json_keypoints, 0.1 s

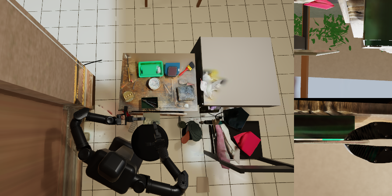R 448 -141 61, 76 65 0, 1 0 100, 27. L 441 -40 57, 46 -89 0, 0 0 100, 4. Camera 393 -97 1499, 16 8 -98, 44 -90 0
{"right": {"points": [356.7, -218.9, 61.2, 448.2, -141.4, 37.4, 448.5, -141.5, 84.5]}, "left": {"points": [385.4, 66.6, 57.4, 441.1, -39.8, 68.6, 441.0, -39.7, 45.0]}}

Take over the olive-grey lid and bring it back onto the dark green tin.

{"right": {"points": [356.8, -219.4, 60.3, 448.3, -141.9, 38.9, 448.6, -142.0, 81.3]}, "left": {"points": [396.8, 46.5, 57.4, 452.5, -59.9, 66.9, 452.4, -59.8, 46.9]}}
